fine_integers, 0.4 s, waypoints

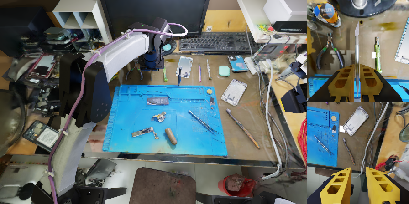R 274 -364 183, 24 4 -97, 17 -99 0, 27. L 517 47 54, 36 4 -93, 4 -100 -3, 7. Camera 61 -6 552, 49 6 -87, 6 -100 -4
27432,-36364,18274,-30830,-2627,-3846,2674,51716,4726,5369,-30547,-542,-5645,726

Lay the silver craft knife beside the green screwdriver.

27434,-36361,18270,-30828,-2629,-3846,2704,54059,3631,2261,-30872,600,-5895,0
